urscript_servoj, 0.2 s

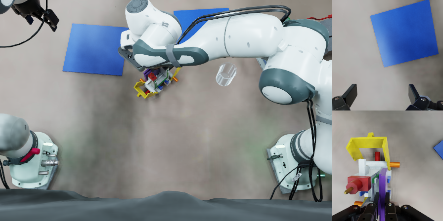R joints 59 38 1 -88 2 118 -78, 328 54 110, -11 -10 -99, 70 70 -15, 11. L joints -6 -26 -8 -144 -3 118 7, 398 435 293, 0 0 -100, -32 -95 0, 88. Camera -172 1 1146, 29 0 -96, 1 -100 1
servoj([1.0290, 0.6640, 0.0159, -1.5418, 0.0382, 2.0644, -1.3624]) # right
rq_move(222) # right
servoj([-0.0991, -0.4517, -0.1480, -2.5071, -0.0598, 2.0673, 0.1301]) # left
rq_move(2) # left

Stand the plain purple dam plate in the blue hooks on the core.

servoj([1.0372, 0.6324, 0.0096, -1.6282, 0.0306, 2.1650, -1.3577]) # right
rq_move(254) # right
rq_move(0) # left
